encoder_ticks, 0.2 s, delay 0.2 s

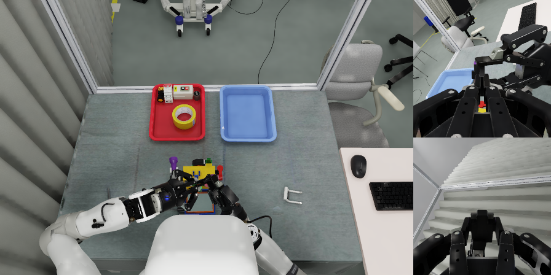R joints -7 -20 43 -110 -29 -25 -6, 370 -37 350, 69 52 50, 28 44 -85, 40. L joints -48 37 -54 -132 -50 -3 -49, 353 -8 365, 49 -79 -38, -84 -31 -45, 7. Camera -14 -23 1292, 49 0 -87, 1 -100 0
1965,1823,2538,796,1719,1762,1985,40,1505,2472,1433,548,1474,2016,1490,7

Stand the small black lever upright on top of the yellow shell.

1964,1823,2538,796,1719,1763,1985,0,1506,2473,1433,545,1473,2017,1490,22
